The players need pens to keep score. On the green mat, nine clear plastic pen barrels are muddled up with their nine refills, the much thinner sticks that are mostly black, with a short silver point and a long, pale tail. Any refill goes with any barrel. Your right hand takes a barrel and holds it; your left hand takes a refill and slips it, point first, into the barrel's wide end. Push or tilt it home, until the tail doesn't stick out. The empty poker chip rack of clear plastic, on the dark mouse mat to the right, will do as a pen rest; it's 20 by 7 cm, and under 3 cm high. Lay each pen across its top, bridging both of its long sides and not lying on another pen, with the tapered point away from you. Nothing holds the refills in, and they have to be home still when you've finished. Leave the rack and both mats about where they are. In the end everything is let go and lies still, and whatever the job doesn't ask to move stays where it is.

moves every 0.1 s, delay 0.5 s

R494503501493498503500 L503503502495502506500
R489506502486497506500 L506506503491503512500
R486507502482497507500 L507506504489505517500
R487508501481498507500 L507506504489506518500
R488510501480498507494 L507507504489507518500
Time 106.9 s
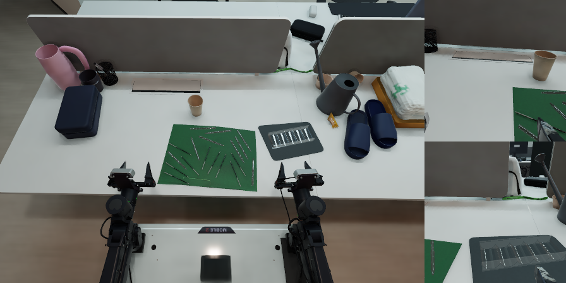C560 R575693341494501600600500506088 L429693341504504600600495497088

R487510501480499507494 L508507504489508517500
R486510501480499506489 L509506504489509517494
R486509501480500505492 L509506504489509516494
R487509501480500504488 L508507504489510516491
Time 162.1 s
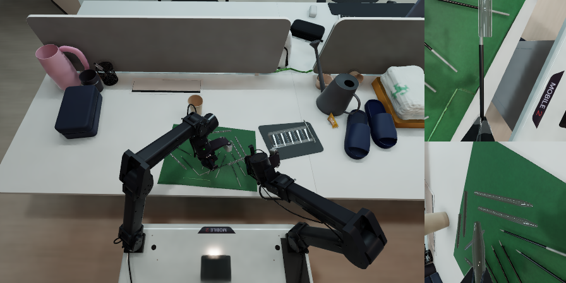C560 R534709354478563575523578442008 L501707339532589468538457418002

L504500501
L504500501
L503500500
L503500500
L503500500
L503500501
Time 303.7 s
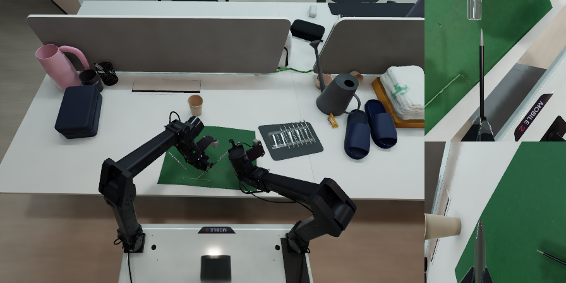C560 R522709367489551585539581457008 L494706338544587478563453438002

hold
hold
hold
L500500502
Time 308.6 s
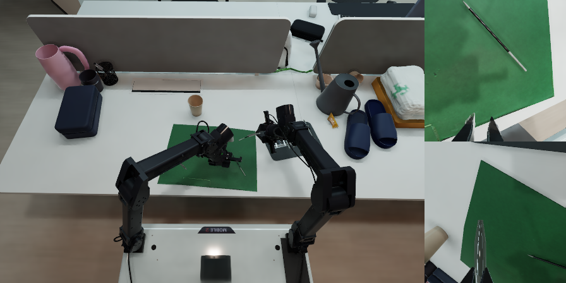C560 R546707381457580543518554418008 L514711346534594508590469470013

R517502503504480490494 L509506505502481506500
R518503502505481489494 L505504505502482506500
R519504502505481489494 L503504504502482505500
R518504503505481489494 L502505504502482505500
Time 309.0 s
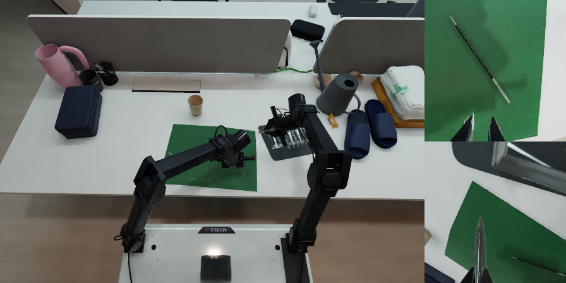C560 R555709385449583524530543415008 L524716349527595518596475489015

R517504503506481489494 L503505504501483506500
R516505502506482489494 L502505503501483506500
R515505503507482490494 L500505502501483506500
R512506502507482490494 L499505502501484506500
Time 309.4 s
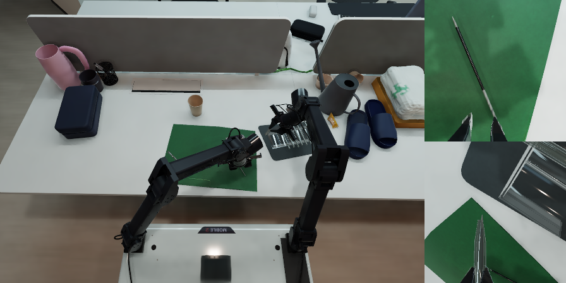C560 R562710388457588518557542430008 L529719351514596526598482512017

R511506503508482490494 L498505502500486505500
R509507503509483489494 L496504502500491504500
R507506502510483489494 L496502501501496503500
R505503502511483490494 L497499502502498502500
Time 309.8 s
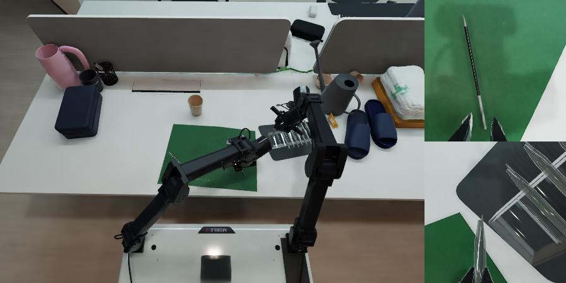C560 R568712390467593517577537448008 L532720352503596528594488532017

R504502503512483490494 L499499503
R503506503513483490494 L499500502
R501508503513483490494 L498501502
R500507503512485492494 L498500502
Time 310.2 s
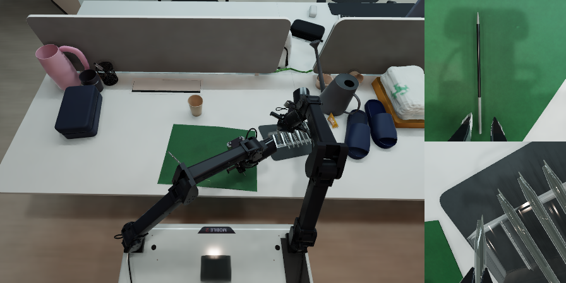C560 R573716391476595520590529469008 L532722352495596527589492545017

R500505503511487493494 L500499501
R500503503511488494494
R500503503512488494494
R500501504512489494494
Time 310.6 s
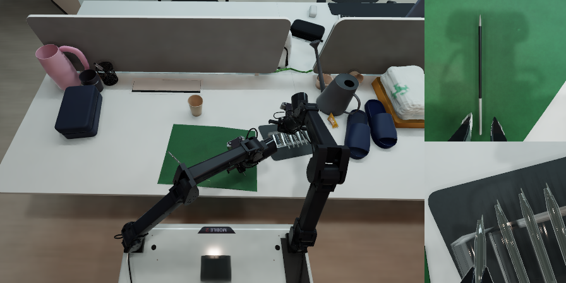C560 R575719391484594529598520492008 L532722352493596528589493546017

R500499504512489494494
R499499504510492496494
R499501503507494498494
R499502502504496500494
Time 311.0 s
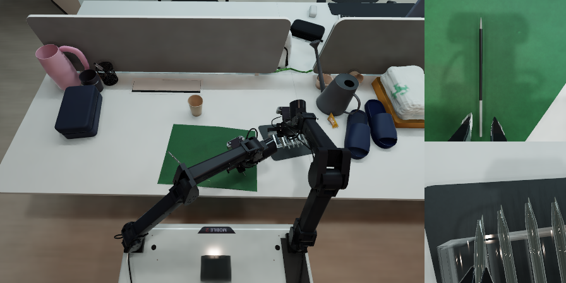C560 R575723391487591539599510509008 L531722352493596529589493546017

R499503501
R498501501
hold
R498500499
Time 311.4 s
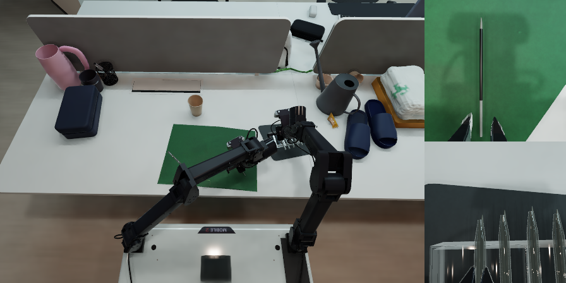C560 R576724392488587548598502520008 L531722352493596529589493546017

R498500499
R498500499
hold
hold
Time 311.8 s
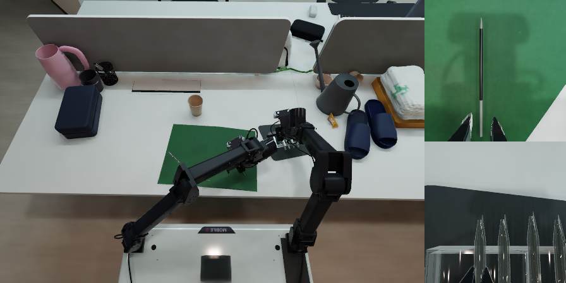C560 R576725392488586550597500523008 L531722352493596529589493546017

hold
hold
L497510506504500504500
L494519512509499509500
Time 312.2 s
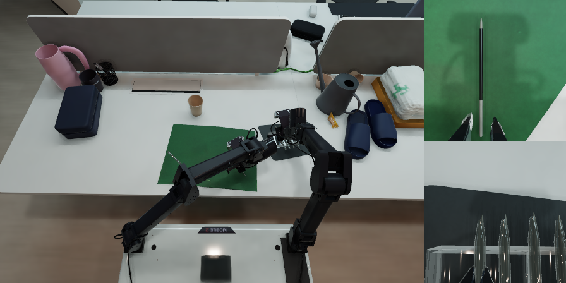C560 R576725392487585550597501523008 L531722352493596529589493546017

R500500500499500500514 L495523512512499511500
R500500500499500500506 L496522509513499510500
R500494500 L499515506508499506500
R501487502 L500511505503499503500
R501480501 L498509504
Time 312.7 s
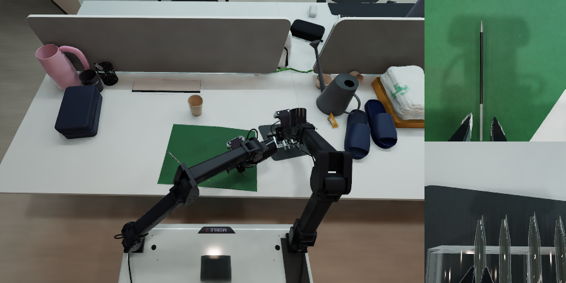C560 R576725392487585550597501523008 L531723353490594532589494546017

R501474501 L497507503
R488476498500496499500 L498506502
R477482494498491498500 L500506500
R470490492496485497500 L500505500498500499492
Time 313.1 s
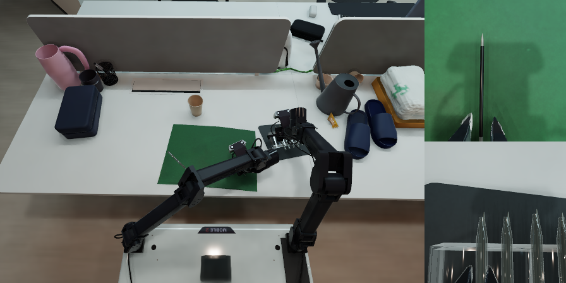C560 R576725392486586549597502523013 L530731356479588542589499546017

R471493492496481496500 L500505500498500499492
R472496493496479496500 L500505500498500498486
R472499492495478495500 L501504500497500498490
R472500492496479495500 L492493498497501498500
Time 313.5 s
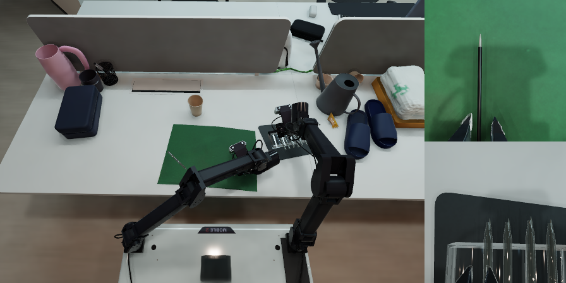C560 R575717392486586549597502524013 L530732356478587544589500545018

R473500492496479495500 L482482496498503499500
R482501494497485497500 L482481496498503499500
R482501494497485496500 L482477499501506498499
R478501494497482495500 L477478499502509497499
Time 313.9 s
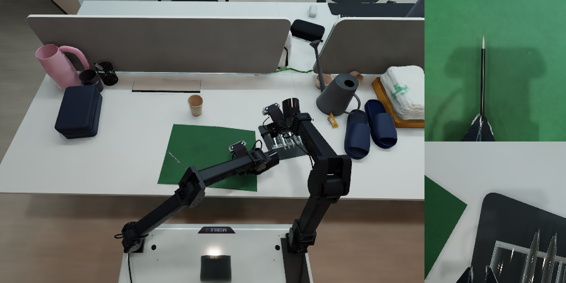C560 R562714389478589540588500548013 L529732356478587544589499545002

R471500493497479494500 L472478497502511497499
R471501491497478494500 L473477499503511496499
R473502491498478494500 L472479499503511497499
R473502491498478493500 L471481498502512497499
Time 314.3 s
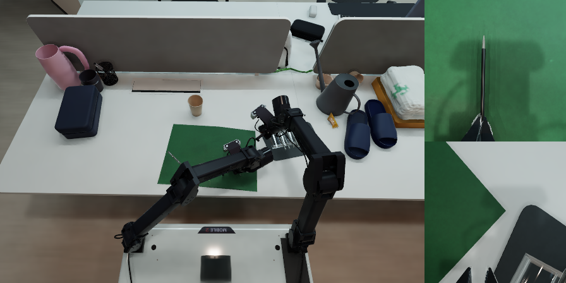C560 R553713387474591532575499566013 L524730355479589541590501544002

R473502491499478493500 L470483498502512497499
R473502491499478492500 L470483498502512497499
R474502492499479492500 L471484498502512498499
R474503492500479492500 L470484497502512498499
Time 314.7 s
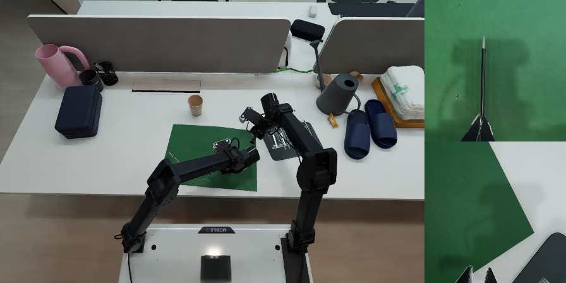C560 R542713384472593522555497584013 L512723352487589543595498532002

R475503491500479492505 L469485497502512498499
R475503491500478492505 L469486497502512498499
R475503491501478493500 L470487498501512498499
R475503491501478493500 L469487497501512498499
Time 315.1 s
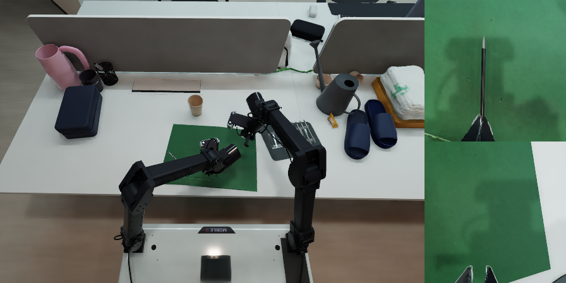C560 R531713381473595514529495595013 L499718351495590544598496519002

R474502492502478493500 L469487497501512498499
R474503492503478493500 L469488496502512498499
R475503491504479493500 L469489496502512498499
R475503492504479493500 L469489496501512498499
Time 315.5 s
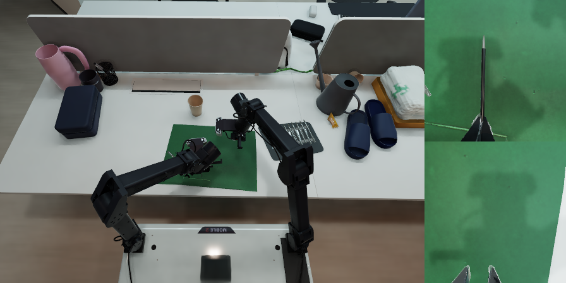C560 R522714379477597508506493600017 L488714349503590544599493508002

R475503492505479494500 L469490496501513498499
R475504492506478494500 L468491494500513499499
R475503492507478495505 L467491493500513499499
R474503493507479496505 L468491493500513499499
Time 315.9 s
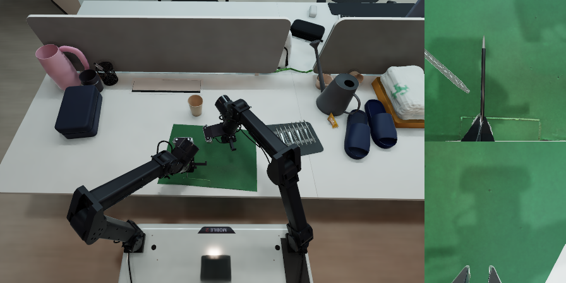C560 R509714376481598506474490596018 L474710347512590543599490493002

R474503495508479497500 L468492493500514499499
R473503495509479497500 L468493493500514499499
R473503495509479497500 L469492492500514499499
R472503495509479497500 L470491493500514499499
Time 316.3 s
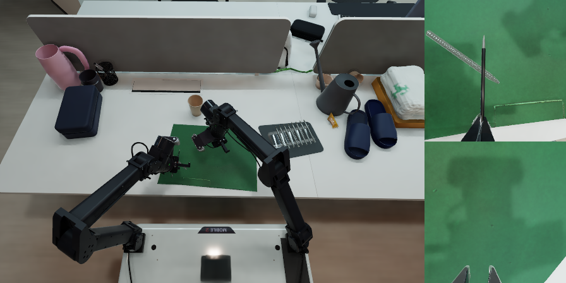C560 R500715373484599507452486587018 L463707346519589541598487482002

R472504496509479498500 L472490494501514498499
R472504496510479498500 L474491494501514498499
R473504496510479498500 L478493494500515498499
R472503496509479497500 L482494495500515498499
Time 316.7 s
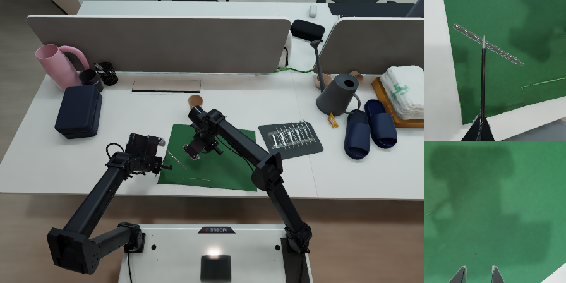C560 R488716369484598512428480566022 L448704343527589536594484469002

R475503496509479498505 L487495495500514498499
R479505495508479497505 L490495496500514498499
R482504497509479498500 L494495497500514498499
R483502498509479499500 L496496497500513497499
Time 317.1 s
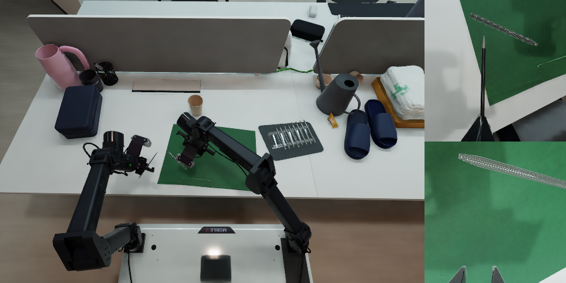C560 R477718366481597517413475543022 L436701341533589531589482457002

R486502499509478499500 L497496497500512497499
R488498500509478500500 L496496498500512498499
R490497499508478500500 L497496498500512498499
R491495499508478501500 L497497498500512497499
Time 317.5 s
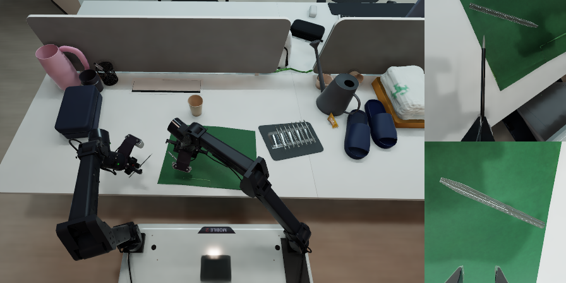C560 R468719364476595521405473516027 L429700340539589524581480445002

R492496499507477501500 L497497497499512497499
R492496500506477501500 L496496497499512498499
R494497501505477500500 L499496497500508498499
R495498501504477499500 L501497498500504499499
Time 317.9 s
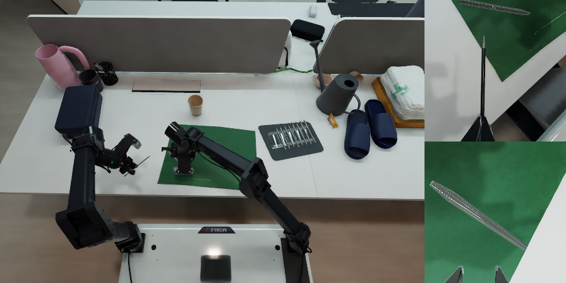C560 R463722363472593522404474488027 L427699340543589517572478434002

R495502499503478500500 L502498498
R497507497502479500500 L502498499
R497505498502481501500 L502499499
R498505500502484501500 L502499499
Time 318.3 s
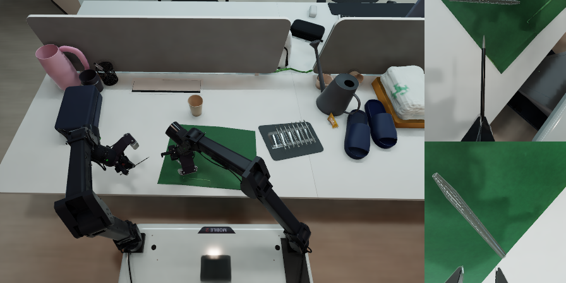C560 R461722362465592519411474463027 L424699339547588510563475426002

R499503500501490500500 L502499499
R501502500501496500500 L502499499
hold
hold
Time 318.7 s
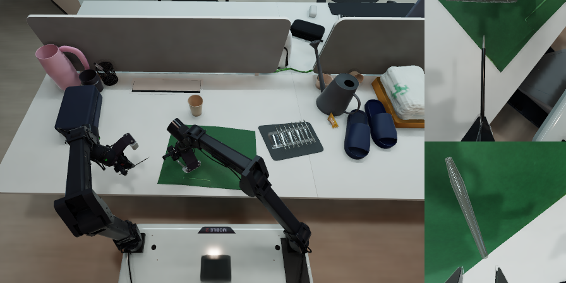C560 R458721362458590511426474438027 L424699339547588509561475425002

R499495502
R499495501
R500495501
R500497501
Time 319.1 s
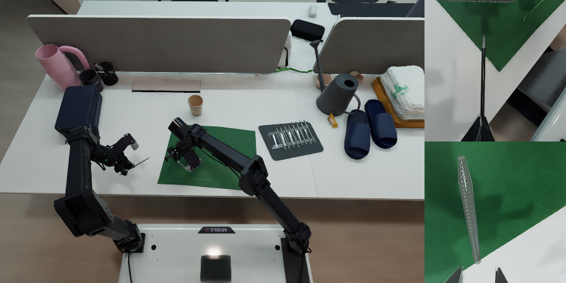C560 R458723362456590507434473430027 L424699339547588509560475424002

hold
hold
hold
hold
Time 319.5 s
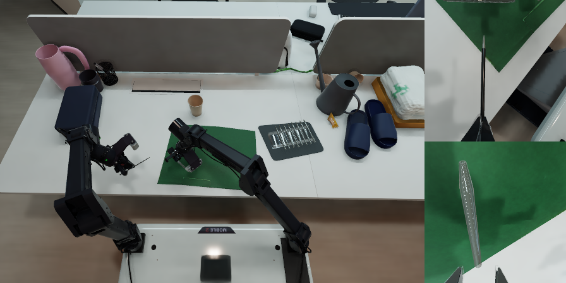C560 R458723362456590507434473430027 L425698339548588509560475424002

R508508491499499493500
R516514482497499487500
R517519480497499485500
R515521483498499485500
R511522490498499489500
R509523493497499491500
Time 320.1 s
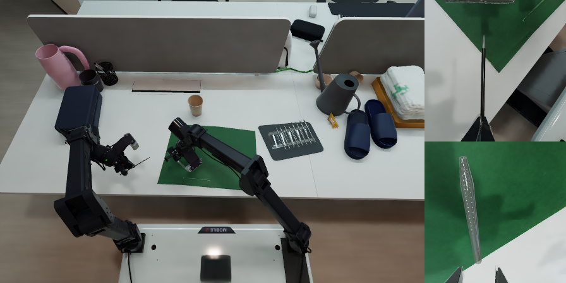C560 R458723362457590507434474430027 L425698339548587509560475424002

R505519496498500495500
R503515497499500497500
R501511498499500498496
R500507499
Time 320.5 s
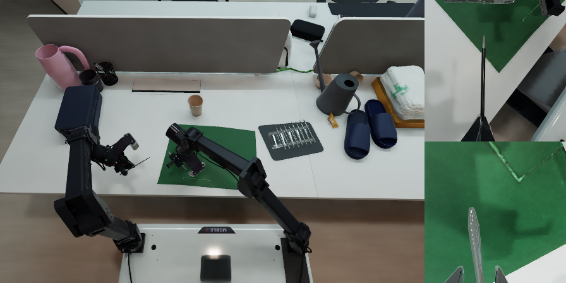C560 R463727356471596505432484429027 L425698339548587509560475424002

R500506499499500499488
R501506498499500499490
R501506498499500499481
R501506498499500499486
